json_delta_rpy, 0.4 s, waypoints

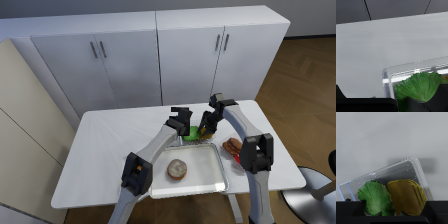R 474 -163 63, 26 36 -89, -36 -82 -44, 35. L 500 -47 46, 68 -11 -73, -16 -99 0, 60. Camera -63 48 824, 68 -4 -73, -9 -100 -3

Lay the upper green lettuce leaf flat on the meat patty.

{"right": {"position": {"x": 2.7, "y": 7.8, "z": 0.0}}, "left": {"rotation": {"roll": 0.1, "pitch": 0.0, "yaw": 0.0}}}
